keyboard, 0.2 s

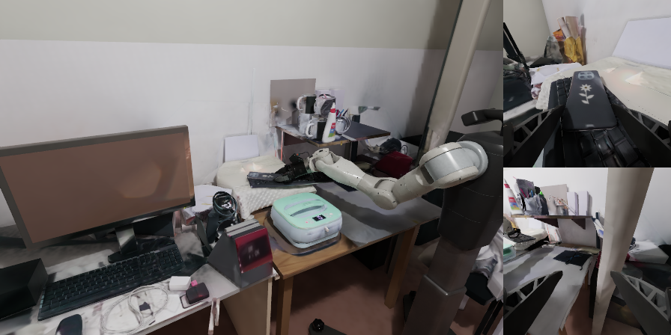R 1106 486 1213, -65 26 71, 74 -1 68, 82. L 130 566 1190, -89 42 19, 21 0 98, 81. Camera 744, 0 40 92, 100 0 0

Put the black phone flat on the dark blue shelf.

L> x40
